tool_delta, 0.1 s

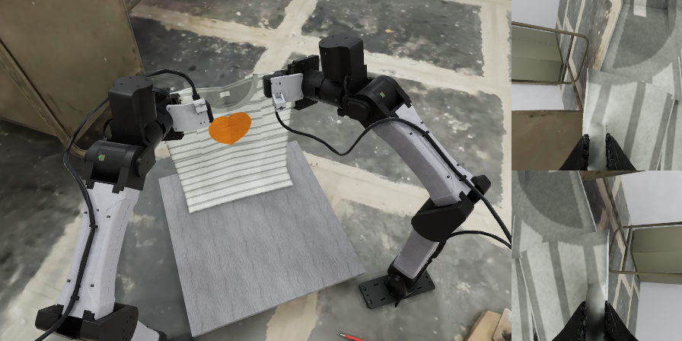R 54 498 584, -62 37 69, -8 -91 41, 11. L -171 494 506, 13 37 92, 16 91 -39, 12. Camera 939, 0 83 55, 100 0 0

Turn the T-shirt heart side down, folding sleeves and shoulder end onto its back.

R506565479476509492489 L502441488524501508488
